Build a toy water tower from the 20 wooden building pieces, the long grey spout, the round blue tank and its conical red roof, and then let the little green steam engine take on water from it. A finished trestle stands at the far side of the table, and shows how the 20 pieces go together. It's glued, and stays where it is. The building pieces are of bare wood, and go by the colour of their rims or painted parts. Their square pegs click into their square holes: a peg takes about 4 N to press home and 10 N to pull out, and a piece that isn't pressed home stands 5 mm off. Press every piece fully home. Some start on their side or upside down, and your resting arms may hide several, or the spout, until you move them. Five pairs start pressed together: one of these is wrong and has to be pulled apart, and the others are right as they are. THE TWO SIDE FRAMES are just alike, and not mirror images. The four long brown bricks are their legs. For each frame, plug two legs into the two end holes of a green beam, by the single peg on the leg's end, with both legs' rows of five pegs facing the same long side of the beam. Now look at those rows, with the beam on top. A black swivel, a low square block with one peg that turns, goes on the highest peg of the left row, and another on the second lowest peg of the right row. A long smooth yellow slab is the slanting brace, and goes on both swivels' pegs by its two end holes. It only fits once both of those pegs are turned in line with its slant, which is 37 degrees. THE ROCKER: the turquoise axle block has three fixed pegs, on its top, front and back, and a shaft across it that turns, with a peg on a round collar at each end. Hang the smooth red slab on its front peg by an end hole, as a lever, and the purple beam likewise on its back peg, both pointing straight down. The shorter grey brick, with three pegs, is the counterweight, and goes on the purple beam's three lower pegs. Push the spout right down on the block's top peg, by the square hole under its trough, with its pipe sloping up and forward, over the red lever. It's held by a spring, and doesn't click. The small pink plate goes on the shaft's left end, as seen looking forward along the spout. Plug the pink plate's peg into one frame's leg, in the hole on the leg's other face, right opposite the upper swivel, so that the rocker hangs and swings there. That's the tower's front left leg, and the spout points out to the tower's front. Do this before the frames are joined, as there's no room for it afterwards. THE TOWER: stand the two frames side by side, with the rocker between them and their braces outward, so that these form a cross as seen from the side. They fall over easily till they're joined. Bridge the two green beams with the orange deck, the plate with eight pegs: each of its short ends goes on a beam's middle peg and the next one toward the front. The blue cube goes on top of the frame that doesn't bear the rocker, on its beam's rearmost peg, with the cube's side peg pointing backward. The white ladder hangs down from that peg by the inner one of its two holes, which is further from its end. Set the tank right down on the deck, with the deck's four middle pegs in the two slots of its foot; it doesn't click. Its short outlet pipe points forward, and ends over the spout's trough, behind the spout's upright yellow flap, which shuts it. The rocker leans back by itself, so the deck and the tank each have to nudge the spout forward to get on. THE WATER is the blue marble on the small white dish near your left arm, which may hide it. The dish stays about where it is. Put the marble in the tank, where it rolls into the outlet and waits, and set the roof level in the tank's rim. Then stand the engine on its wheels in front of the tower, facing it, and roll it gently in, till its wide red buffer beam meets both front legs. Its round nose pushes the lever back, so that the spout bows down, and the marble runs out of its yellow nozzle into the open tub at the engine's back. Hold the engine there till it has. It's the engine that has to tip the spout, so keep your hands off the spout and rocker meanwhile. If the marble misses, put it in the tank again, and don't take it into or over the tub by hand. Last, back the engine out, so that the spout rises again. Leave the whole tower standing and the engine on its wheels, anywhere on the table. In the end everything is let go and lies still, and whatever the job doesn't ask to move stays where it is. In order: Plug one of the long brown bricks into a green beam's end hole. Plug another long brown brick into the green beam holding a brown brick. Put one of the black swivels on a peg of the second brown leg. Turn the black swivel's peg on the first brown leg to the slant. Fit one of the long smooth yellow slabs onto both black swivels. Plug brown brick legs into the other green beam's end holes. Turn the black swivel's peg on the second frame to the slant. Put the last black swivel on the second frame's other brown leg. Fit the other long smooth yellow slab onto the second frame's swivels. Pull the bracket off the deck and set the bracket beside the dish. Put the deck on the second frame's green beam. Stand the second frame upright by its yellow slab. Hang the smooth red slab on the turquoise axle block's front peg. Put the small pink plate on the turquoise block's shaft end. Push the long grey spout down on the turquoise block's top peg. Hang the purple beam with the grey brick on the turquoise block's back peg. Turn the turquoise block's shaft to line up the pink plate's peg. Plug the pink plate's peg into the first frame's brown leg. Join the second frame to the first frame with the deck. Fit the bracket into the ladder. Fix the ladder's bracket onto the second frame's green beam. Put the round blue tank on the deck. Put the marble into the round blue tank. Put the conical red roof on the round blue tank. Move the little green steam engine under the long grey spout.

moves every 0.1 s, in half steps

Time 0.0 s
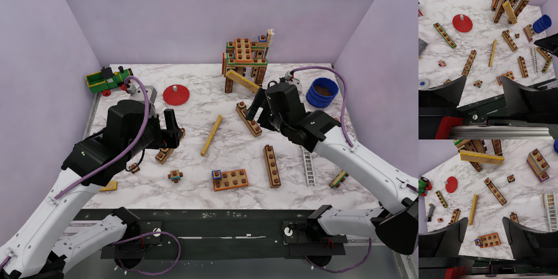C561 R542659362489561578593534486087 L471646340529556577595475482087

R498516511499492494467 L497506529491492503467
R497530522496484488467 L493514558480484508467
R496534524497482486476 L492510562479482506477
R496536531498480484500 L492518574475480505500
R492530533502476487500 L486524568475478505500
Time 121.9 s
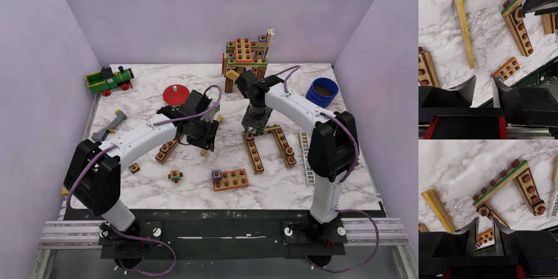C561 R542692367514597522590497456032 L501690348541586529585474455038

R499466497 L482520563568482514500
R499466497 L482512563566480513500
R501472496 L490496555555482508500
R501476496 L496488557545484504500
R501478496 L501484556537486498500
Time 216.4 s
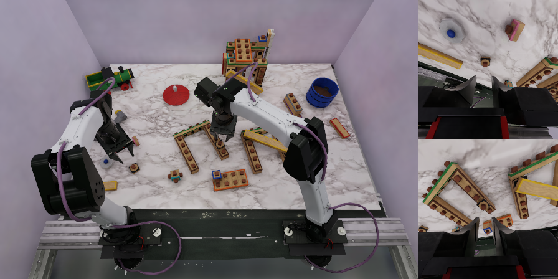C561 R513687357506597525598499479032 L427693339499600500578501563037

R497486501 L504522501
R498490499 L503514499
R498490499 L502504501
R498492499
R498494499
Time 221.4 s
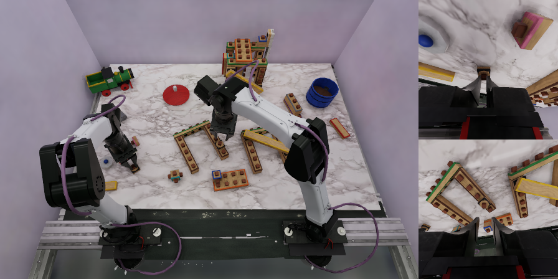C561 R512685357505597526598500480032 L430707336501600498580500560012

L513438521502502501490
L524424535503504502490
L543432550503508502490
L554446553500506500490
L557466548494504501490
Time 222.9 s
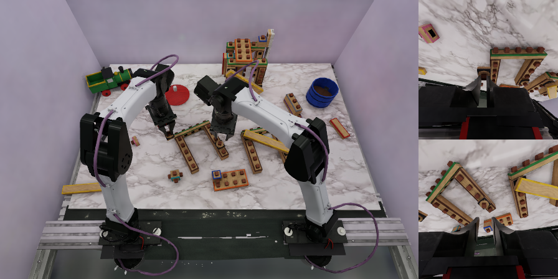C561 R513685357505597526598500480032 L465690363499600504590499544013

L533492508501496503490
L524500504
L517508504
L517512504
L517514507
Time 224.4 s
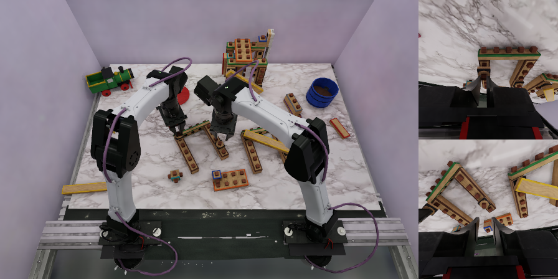C561 R513685357505597526598500480032 L472694365498600504590500544013

L503504499
hold
hold
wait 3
L497506501497500498490
L494510501493498496490
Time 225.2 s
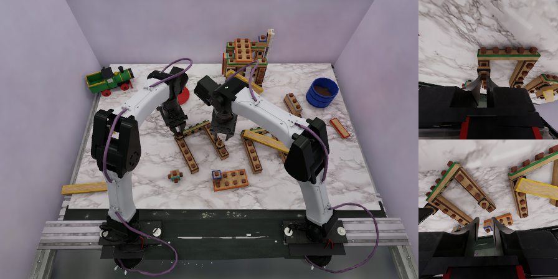C561 R513685357505597526598500480032 L472695365498600504589500545013

L494512501493498496490
L497512501493498496490
L497506501496498495490
L497504501
L497504501
L497504501
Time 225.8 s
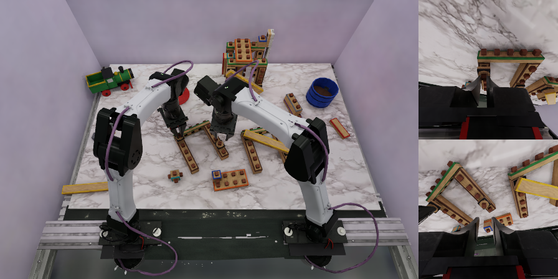C561 R513685357505597526598500480032 L472697365497600502589502545013

hold
hold
hold
hold
hold
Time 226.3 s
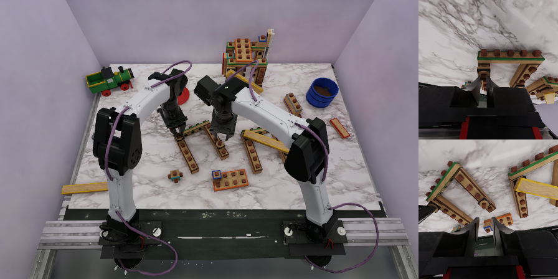C561 R513685357505597526598500480032 L472697365499600501589501546013

hold
hold
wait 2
L494526498496502502490
L489552495491504506490
L491566496488504511490
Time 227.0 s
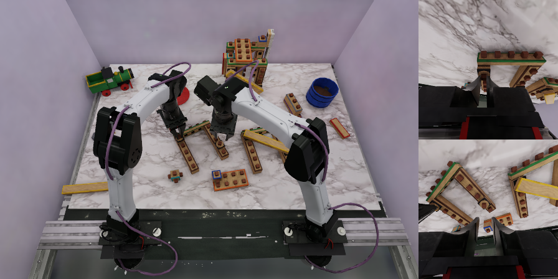C561 R513685357505597526598500480032 L472699365500600500589500546013

L492570497486504517490
L488564499487504513490
L483564501486502507490
L478564497489502505490
L478564490493502503490
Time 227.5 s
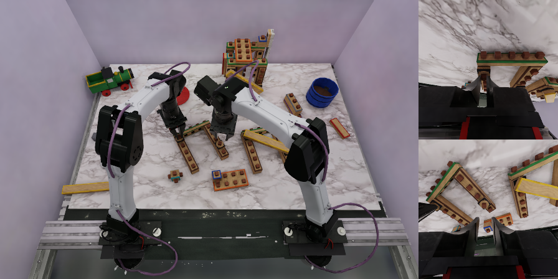C561 R513685357505597526598500480032 L472700365502600496589500545012

L479562484499502509490
L483558482504502512490
L487558487501504520490
L491558489495504526490
L486558493489502524490
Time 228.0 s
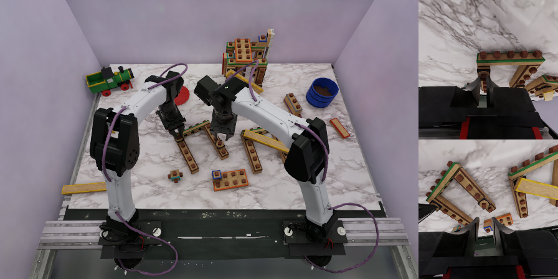C561 R513685357505597526598500480032 L472700365504600501589496546012

L480562494485502519490
L488540497489502512490
L494516498496500507490
L504496498501502503490
L512476501503502499490
L510476499
L509478501
L505482503
L502486504
L505486503
L505486503
L506486502
L506486502
L506486502
L506486502
L503486502
L502488504
L504488505
L505488503
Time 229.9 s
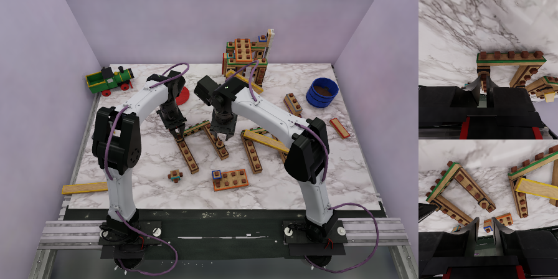C561 R513685357505597526598500480032 L472700365502600500589498545012

L505488503
L503490502
L502492501
L502492501
L502494501
L502494501
L500494500
L502494501
L502494501
hold
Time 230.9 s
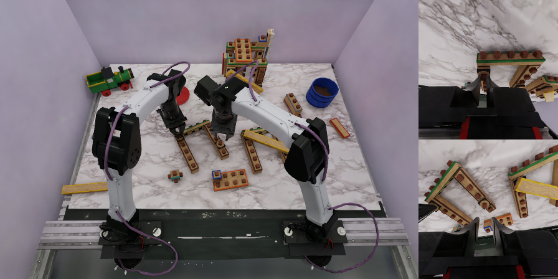C561 R513685357505597526598500480032 L472699365502600501589498545012

hold
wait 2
L502500501500516500490
L503500499498530499490
L504502501498546499490
L502506497498554499490
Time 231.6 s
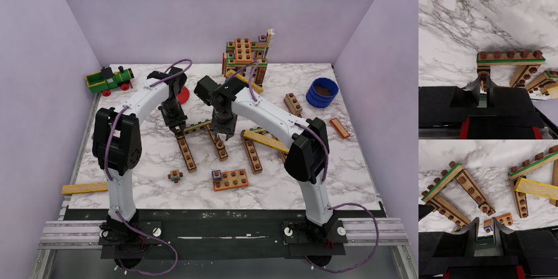C561 R513685357505597526598500480032 L473697366503600503593496537012

L502514494496558499490
L501520491493558503490
L501522491492560502490
L503526492492560502490
L501532491489560502490
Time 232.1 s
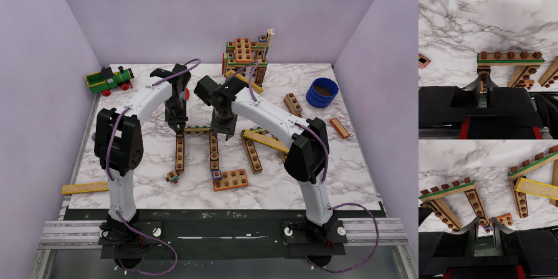C561 R513685357505597526598500480032 L474694366504600506600496502012

L499536490488560504490
L499534490488546504490
L501534488487530501490
L498532489487516501490
L498532489487510501490
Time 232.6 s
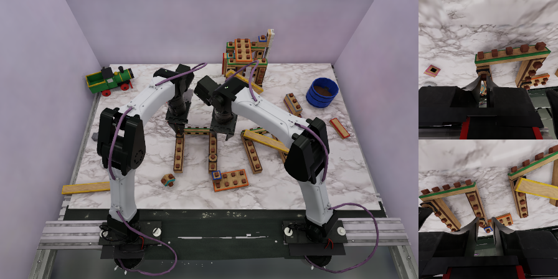C561 R513685357505597526598500480032 L474694366504600505598497482012

L498532489487506501490
L499532490487506501490
L499530490487504501490
L498520492492502502490
L499506494
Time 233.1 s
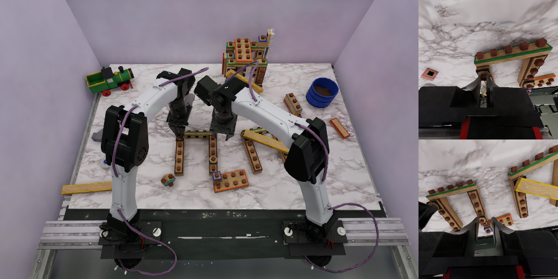C561 R513685357505597526598500480032 L474699365503600499598497479012

L499496497
L501494498
L501494498
L501496498501498498521
L500496500501498498521
L500496500501498498519
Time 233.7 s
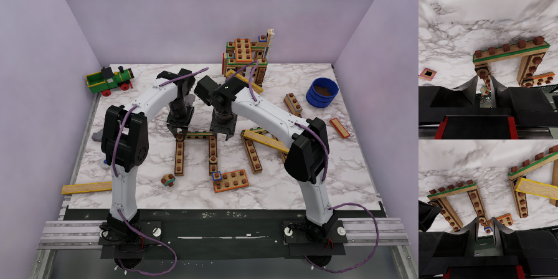C561 R513685357505597526598500480032 L474699364504600497598495479031

L495496504
L494496506
L494496506
L496498507
L497498505
L496500502
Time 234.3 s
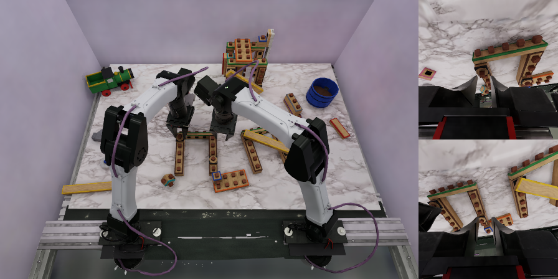C561 R513685357505597526598500480032 L474698364505600498598495479032

L496502502
L496502502
L497504501
hold
hold
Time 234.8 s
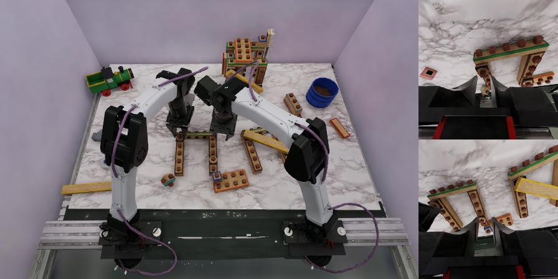C561 R513685357505597526598500480032 L474698364504600498598496479032

hold
hold
hold
hold
hold
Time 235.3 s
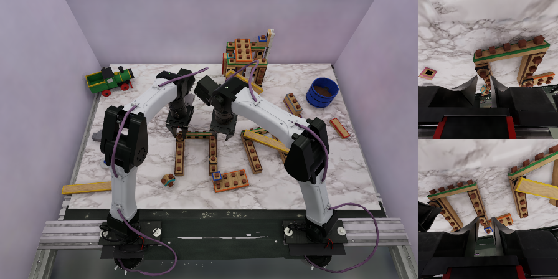C561 R513685357505597526598500480032 L474698364504600498598496479032

hold
L499496502510500499500
L498494503523500498500
L497490505533498498500
L502486516539498495500
L509494526539498495500
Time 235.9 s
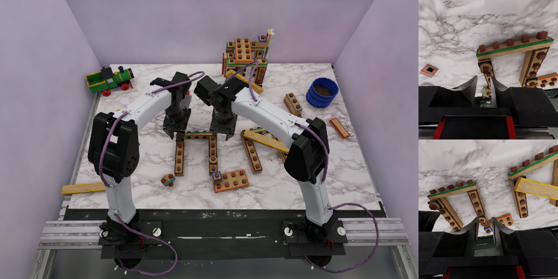C561 R513685357505597526598500480032 L472697362504599511598498480032

L513508528537500496500
L511514527526500498500
L511512524517500499500
L511502524510500499500
L509500518507500500500
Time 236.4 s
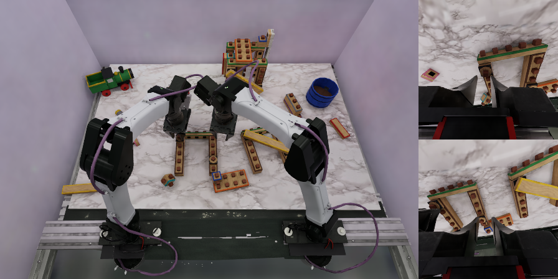C561 R513685357505597526598500480032 L472698364505597522598499481032

L508502513
L508502510
L508502510
L504502508
L503502507
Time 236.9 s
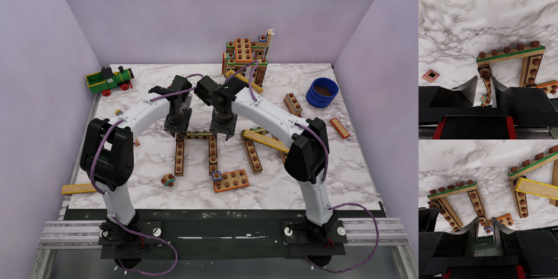C561 R513685357505597526598500480032 L473698365505597524598500480032

L501502506
L502502504
L502502504
L501504503
L500506500
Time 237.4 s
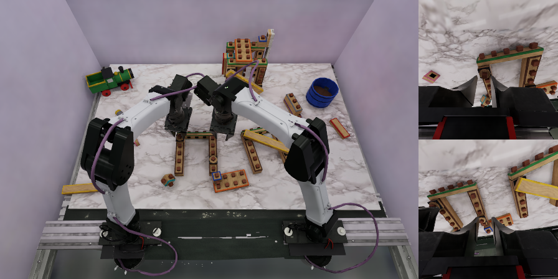C561 R513685357505597526598500480032 L473698366505597524598500480032

L499504497
hold
hold
L500500500500500500468
L498500499500500500468
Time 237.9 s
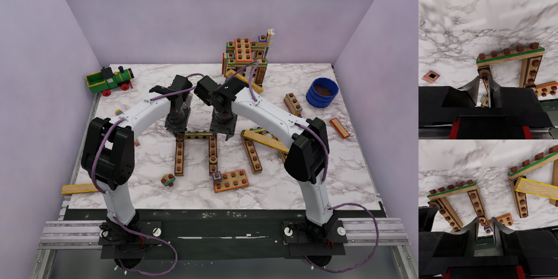C561 R513685357505597526598500480032 L473698366505597524598500480020

L500500500500500500481
L498500499500500500489
L498500499500500500489
L498500499500500500489
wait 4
L498502499500510500490
L499504502500520500490
L500504500501534498490
L502504501501544498490
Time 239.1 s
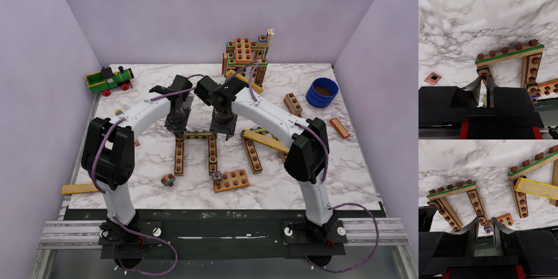C561 R513685357505597526598500480032 L473698366507597524596500473013

L503504499501550498490
L504504498500554500490
L501504498500556500490
L501502498501556498490
L501502498501542498490
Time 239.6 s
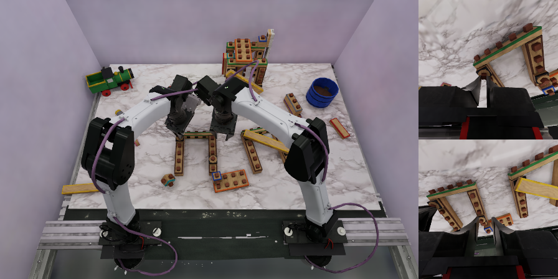C561 R513685357505597526598500480032 L474698365513597521585500447012

L501504498499528497490
L498504499498516499490
L498504499498510499490
L498504499498508499490
L497504498498506499490
